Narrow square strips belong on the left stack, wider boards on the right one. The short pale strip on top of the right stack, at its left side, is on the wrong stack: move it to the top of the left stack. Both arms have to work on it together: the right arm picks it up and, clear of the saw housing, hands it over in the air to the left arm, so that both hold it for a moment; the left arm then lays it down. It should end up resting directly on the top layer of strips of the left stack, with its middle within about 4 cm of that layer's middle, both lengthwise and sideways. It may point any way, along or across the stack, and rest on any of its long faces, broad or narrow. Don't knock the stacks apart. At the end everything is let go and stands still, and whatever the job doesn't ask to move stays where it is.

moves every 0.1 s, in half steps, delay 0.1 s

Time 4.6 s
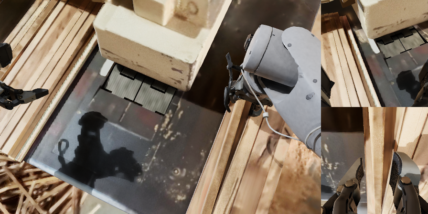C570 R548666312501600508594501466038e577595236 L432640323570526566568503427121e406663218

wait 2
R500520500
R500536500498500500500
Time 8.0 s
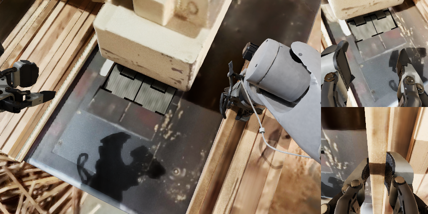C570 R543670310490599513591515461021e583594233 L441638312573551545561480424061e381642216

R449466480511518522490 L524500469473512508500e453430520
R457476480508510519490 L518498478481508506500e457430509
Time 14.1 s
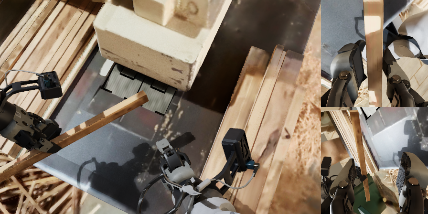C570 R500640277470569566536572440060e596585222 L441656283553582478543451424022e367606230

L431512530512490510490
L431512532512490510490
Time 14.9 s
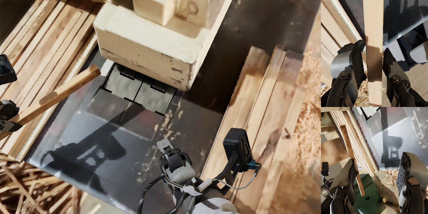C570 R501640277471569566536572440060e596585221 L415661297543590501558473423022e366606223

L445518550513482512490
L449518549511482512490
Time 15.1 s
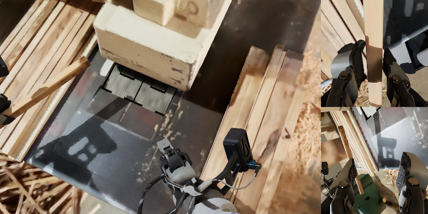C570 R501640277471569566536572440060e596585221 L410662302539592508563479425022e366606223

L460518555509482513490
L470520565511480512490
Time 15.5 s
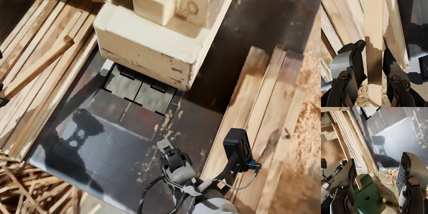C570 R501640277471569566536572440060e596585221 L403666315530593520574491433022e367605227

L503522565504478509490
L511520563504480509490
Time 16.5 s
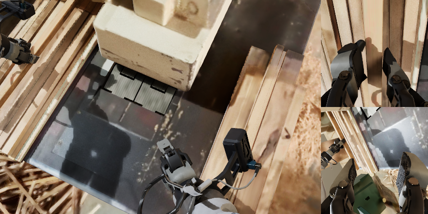C570 R501640277471569566536572440060e596585221 L413673348515594531588501453022e375596256

L508522527
L512520528
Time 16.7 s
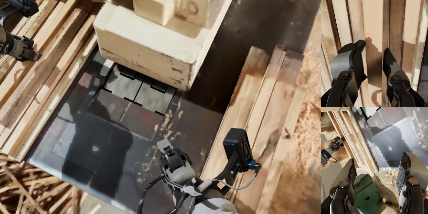C570 R501640277471569566536572440060e596585221 L414674350515594531588501453022e377595259

L505518524
L504516518
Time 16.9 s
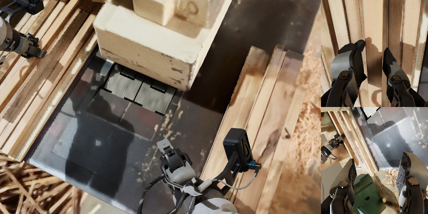C570 R501640277471569566536572440060e596585221 L416676353515594531588501453022e380594262

L500514512
L500510510
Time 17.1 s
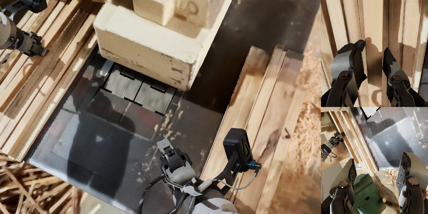C570 R501640277471569566536572440060e596585221 L417677355515594531588501453022e381594264

L497508507
L495510503
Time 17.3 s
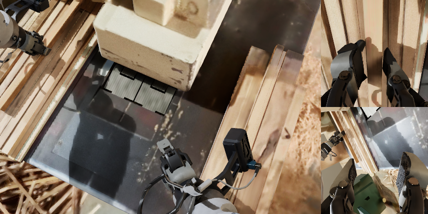C570 R501640277471569566536572440060e596585221 L418677356515594531588501453022e382594266

L492516500
L492518500
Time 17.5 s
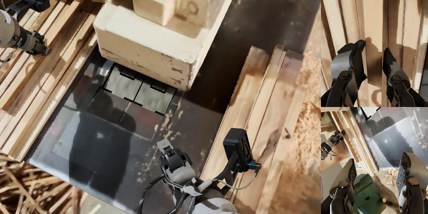C570 R501640277471569566536572440060e596585221 L418678356515594531588501453022e383594266

L492516500e505492505
L494510499e503490504
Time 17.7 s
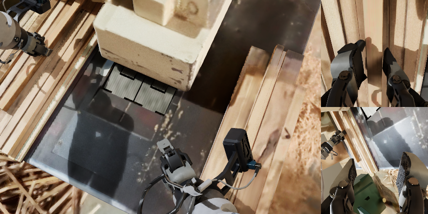C570 R501640277471569566536572440060e596585221 L418680356515594531588501453022e383594266

L492502500
L494500501
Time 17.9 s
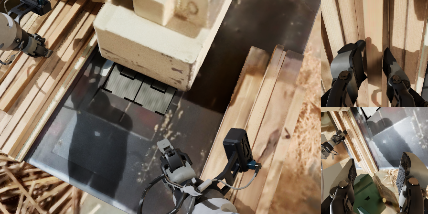C570 R501640277471569566536572440060e596585221 L418680356515594530588501453022e383593267

L494502501
L494502501
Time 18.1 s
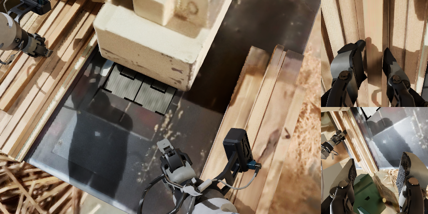C570 R501640277471569566536572440060e596585221 L418680356515594531588501453022e383593267

L494502499
L494502499
L496502501
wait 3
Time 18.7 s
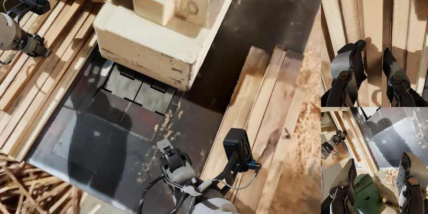C570 R501640277471569566536572440060e596585221 L417680356514594531588502453022e383593267

hold
L500500500500500500529
L500500500500500500529
L500500500500500500524
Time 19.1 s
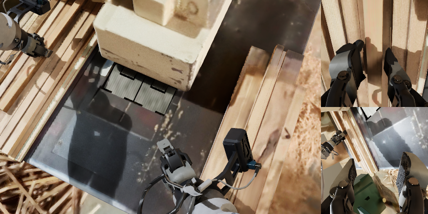C570 R501640277471569566536572440060e596585221 L417680356514594531588502453034e383593267

L500500500500500500507
hold
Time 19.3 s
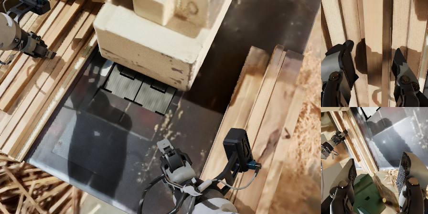C570 R501640277471569566536572440060e596585221 L417680356514594531588502453049e383593267

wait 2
L500490498
L498478498
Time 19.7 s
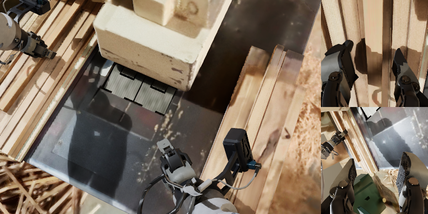C570 R501640277471569566536572440060e596585221 L417680356514594530588502453050e383593267

L497450496
L498428492
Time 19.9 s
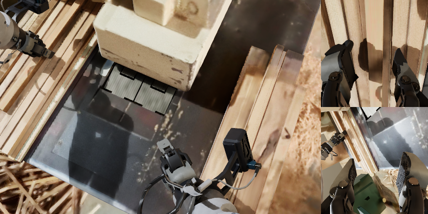C570 R501640277471569566536572440060e596585221 L416678355514594530588502453050e382592266

L494408481
L488400472
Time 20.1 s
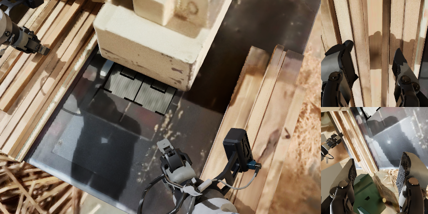C570 R501640277471569566536572440060e596585221 L416670354513595529588502453050e380592263

L489420474
L494440479
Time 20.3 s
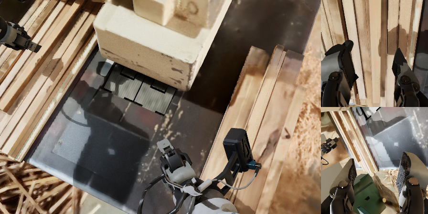C570 R501640277471569566536572440060e596585221 L414661351513595530588502453050e377593259

L497470486
L502488498
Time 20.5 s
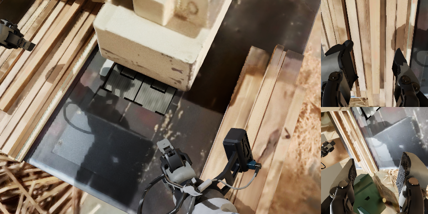C570 R501640277471569566536572440060e596585221 L413656349514594530588502453050e376594256

hold
hold
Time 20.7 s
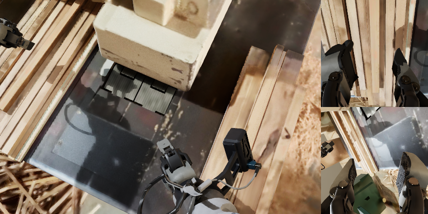C570 R501640277471569566536572440060e596585221 L413656348514594530588502453050e375594256

hold
hold
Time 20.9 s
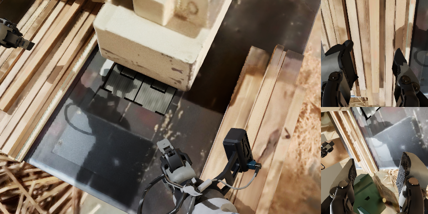C570 R501640277471569566536572440060e596585221 L413656348514594531588502453050e375594256

hold
hold
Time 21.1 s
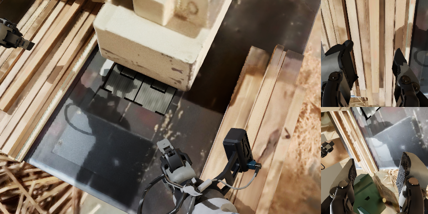C570 R501640277471569566536572440060e596585221 L413656348514594531588502453050e375594256

hold
hold
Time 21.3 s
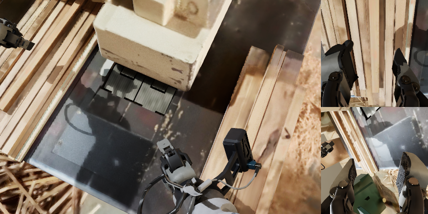C570 R501640277471569566536572440060e596585221 L413656348514594531588502453050e375594255

hold
hold
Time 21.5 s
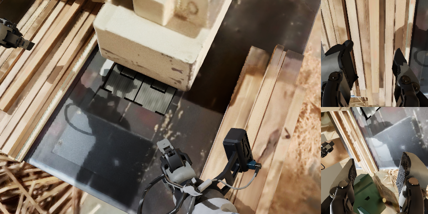C570 R501640277471569566536572440060e596585221 L413656348514594531588502453050e375594255

hold
hold
